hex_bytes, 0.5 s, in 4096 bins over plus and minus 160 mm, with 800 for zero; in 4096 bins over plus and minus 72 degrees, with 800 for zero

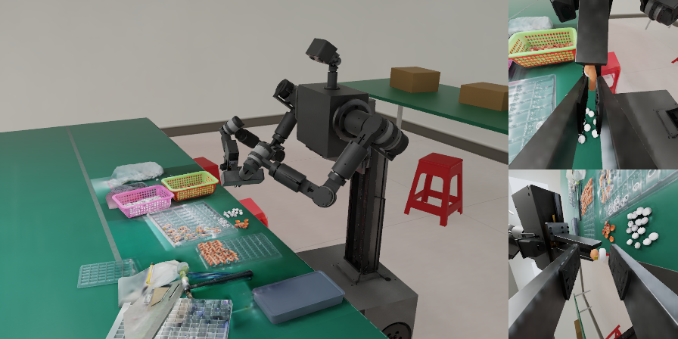R -78 702 1809, 20 43 -88, -11 90 41, 31. L -70 711 1776, -20 55 81, 97 1 23, 7. Camera 837, 0 34 94, 100 0 0

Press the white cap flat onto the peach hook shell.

7FE8098217FE8038079EA8077F97F7802803801FFF
